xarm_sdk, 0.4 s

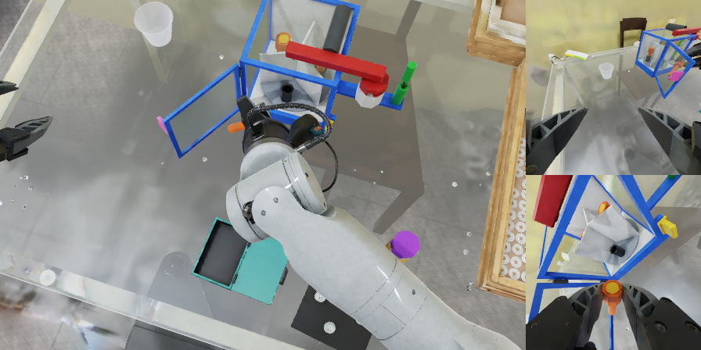R 461 69 101, 69 28 -67, -40 -62 -67, 26. L 355 404 154, 75 -32 -58, -40 -92 -1, 79. Camera 123 -42 834, 32 10 -94, 30 -95 0
right.set_servo_cartesian([461.2, 69.0, 101.0, -135.0, -18.4, -50.7])
right.set_gripper_position(280)
left.set_servo_cartesian([354.5, 403.5, 154.2, -179.2, -54.7, -24.3])
left.set_gripper_position(849)

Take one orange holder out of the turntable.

right.set_servo_cartesian([403.1, 91.5, 86.6, -136.3, 7.8, -54.6])
right.set_gripper_position(0)
left.set_gripper_position(850)
